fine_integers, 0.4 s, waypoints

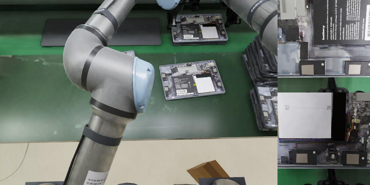R 748 -450 38, 0 -1 -100, 100 1 0, 0. L 742 -172 33, 0 1 -100, -100 -2 0, 0. Camera 80 -4 747, 41 -2 -91, -2 -100 1
74775,-44991,3808,22026,22347,-127,0,74236,-17158,3339,-22372,21977,35,3

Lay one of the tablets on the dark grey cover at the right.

74780,-44589,3000,22046,22438,-73,0,74109,-17487,2773,-22357,22067,-41,21
